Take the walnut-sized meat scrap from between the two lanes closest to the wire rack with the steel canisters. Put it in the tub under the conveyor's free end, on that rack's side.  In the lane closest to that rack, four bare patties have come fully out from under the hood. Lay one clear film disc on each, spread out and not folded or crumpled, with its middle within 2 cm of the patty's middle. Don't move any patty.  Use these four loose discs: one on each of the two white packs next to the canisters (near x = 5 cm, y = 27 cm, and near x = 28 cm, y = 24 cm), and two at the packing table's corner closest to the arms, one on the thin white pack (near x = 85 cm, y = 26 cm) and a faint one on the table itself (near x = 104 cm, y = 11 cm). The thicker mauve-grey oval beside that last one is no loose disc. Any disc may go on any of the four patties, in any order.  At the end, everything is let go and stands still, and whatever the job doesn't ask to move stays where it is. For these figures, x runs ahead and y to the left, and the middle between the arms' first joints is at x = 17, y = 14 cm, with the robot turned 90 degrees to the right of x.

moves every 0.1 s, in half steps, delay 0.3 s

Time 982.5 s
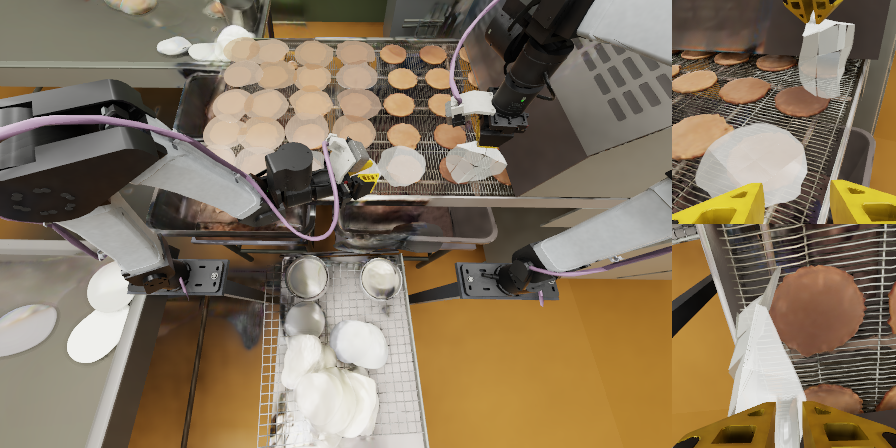C569 R579604339504600495516504599011 L522608326592516535536499407029

hold
hold
hold
hold
hold
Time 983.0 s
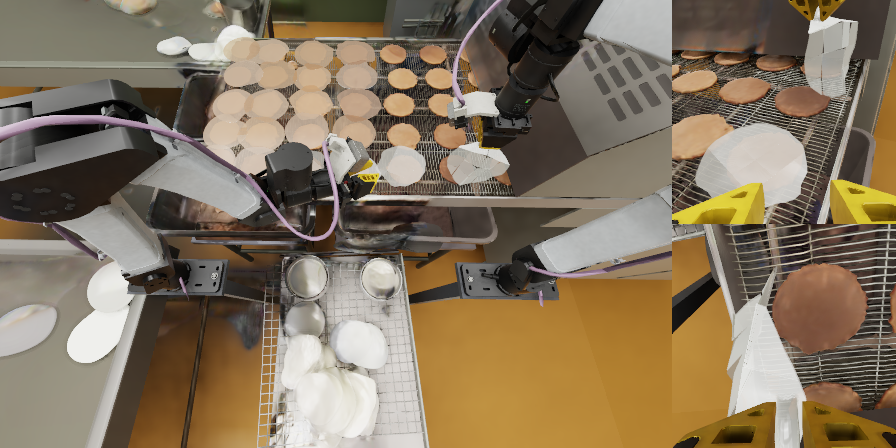C569 R580604338503600496514504599011 L522608326592516535536499407029

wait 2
R497504480500486500500
R496506460498474500500
R495508448498466500500
R495510448500464500500
R495518448500466500500
R497524446498468498500
R499530454498472498500
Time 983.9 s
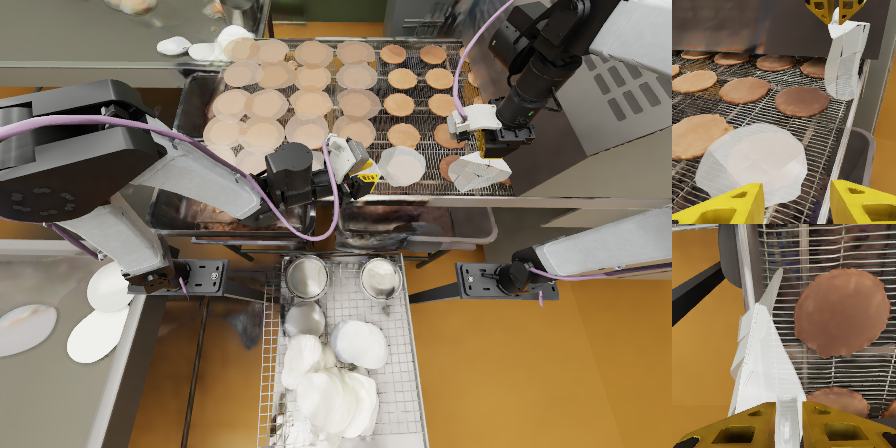C569 R579605332503600496503503600010 L522608326592516535536499407029

R498536460498476498500
R500542474498482498500
R501544484498488498500
R502536506498492498500
R503526522496496498500
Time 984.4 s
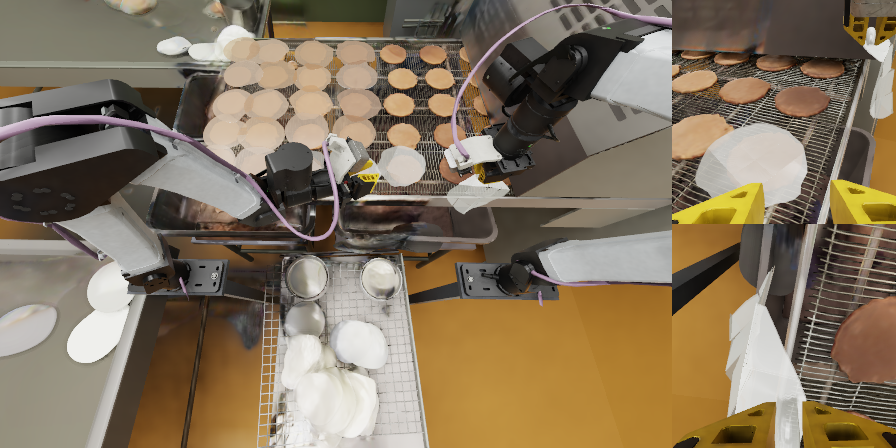C569 R578610322504600498484502599010 L522608326592516535536499407029

R503522544
R504522558494498498500
R505520576
R505518584
R507524583
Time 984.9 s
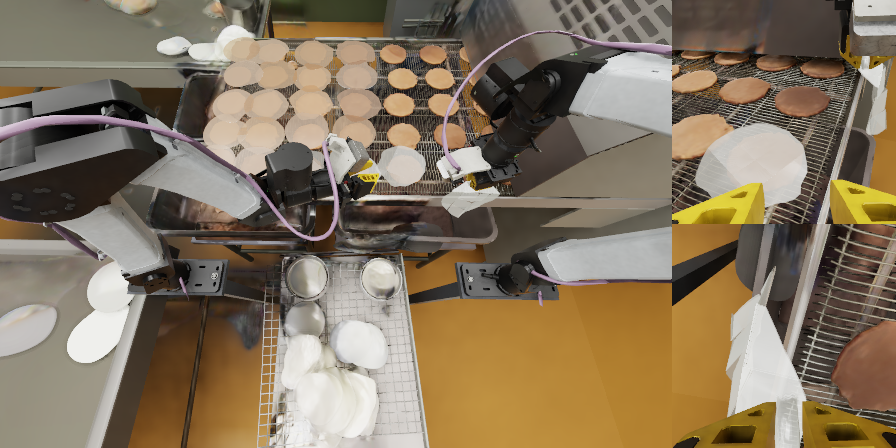C569 R578617323504600497479504598010 L522608326592516535536499407029

R507530583
R507534583
R509538583
R509540581496500500500
R511540581
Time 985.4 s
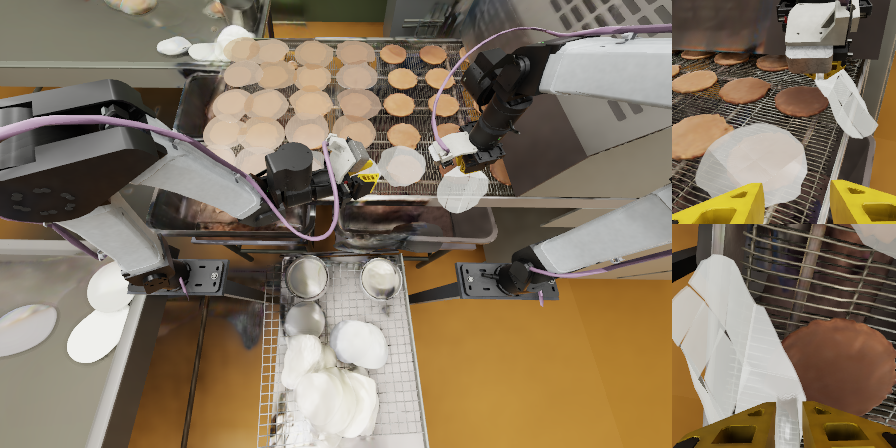C569 R578623338504600497479504598010 L522608326592516535536499407029

R509538577496500500500
R510534573494500500500
R509526557
R509520543
R510514525
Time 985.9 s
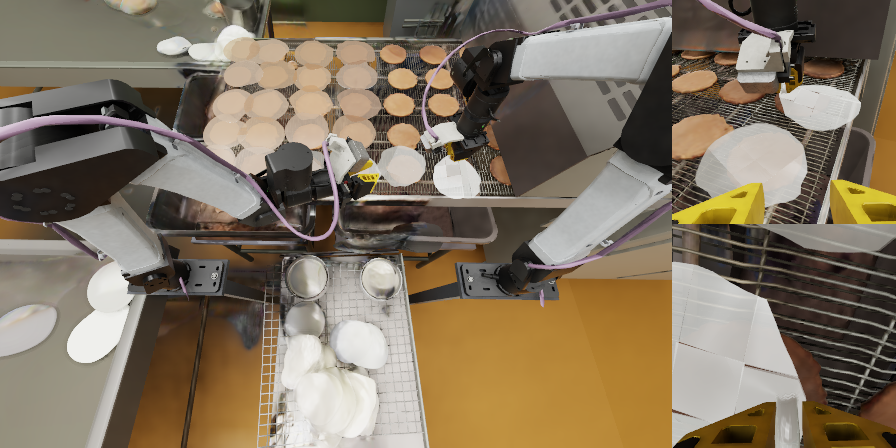C569 R578631352504600495478506597010 L522608326592516535536499407029

R511508519
R511508515
R509508515
R509508515
R509508515
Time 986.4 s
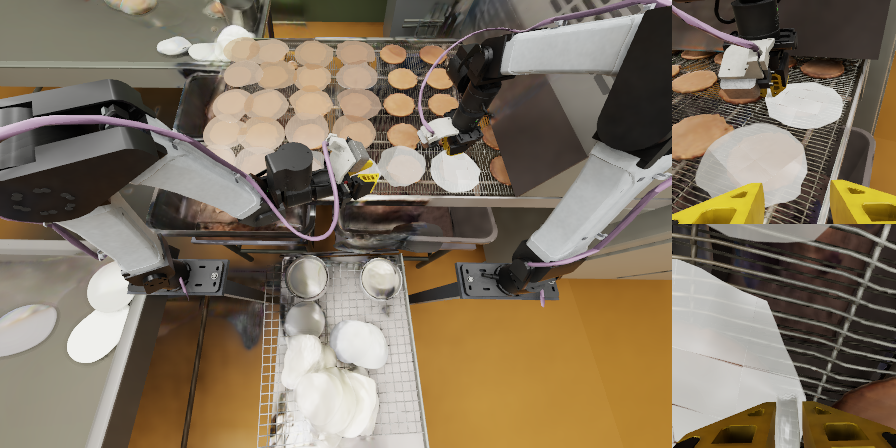C569 R578633357504600495477506597010 L522608326592516535536499407029

R509506511
R506504504
hold
hold
hold
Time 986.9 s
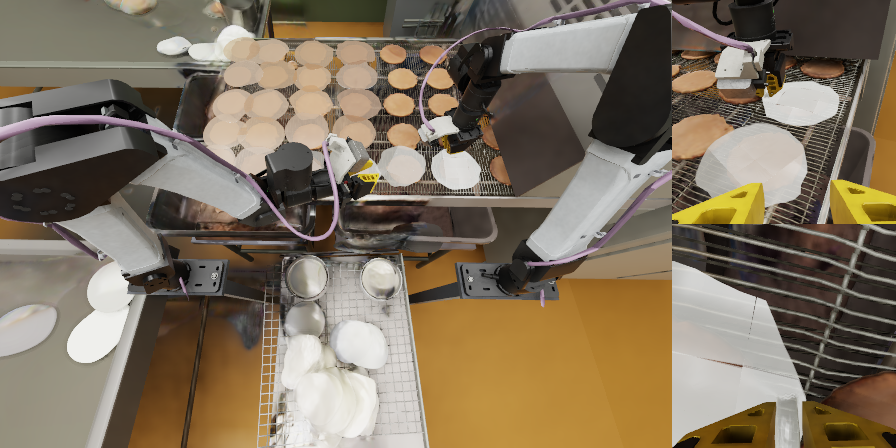C569 R579634359504600495478506597010 L522608326592516535536499407029

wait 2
R500500500500502500518
R500500500500502500518
R500496500500502500510
R500494500
R496470500504504504500
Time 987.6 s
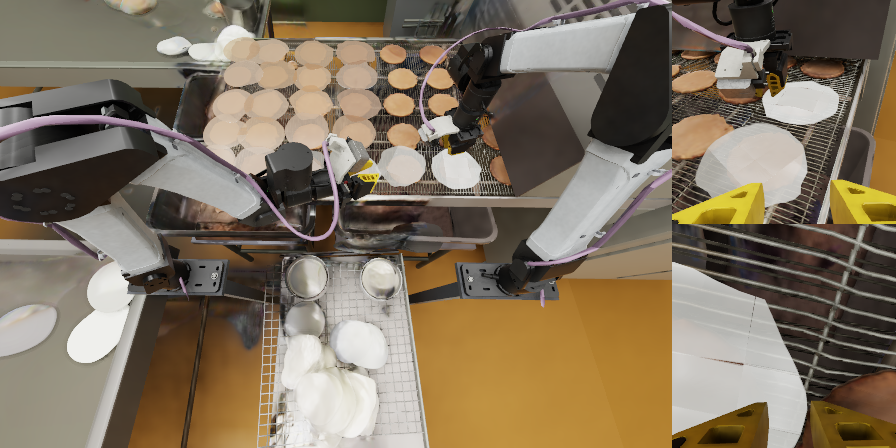C569 R579634359504600494478507597023 L522608326592516535536499407029

R490446499507508510500
R472422494509514521500
R452400491512520531500
R429396486512526539508
R413404475507528545508
